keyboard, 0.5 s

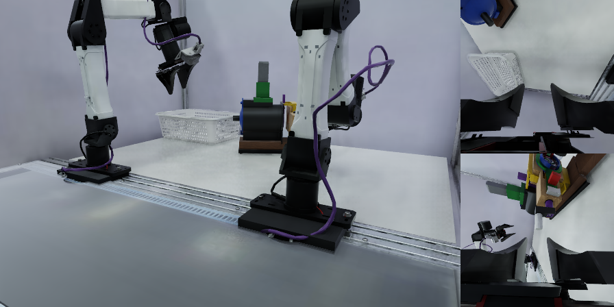R 214 131 983, -27 11 95, 31 95 -2, 46. L -180 44 1151, 35 94 6, -59 27 -76, 61. Camera 284, 0 23 97, 100 0 0

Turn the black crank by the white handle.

R> d8 f1 w18 x10
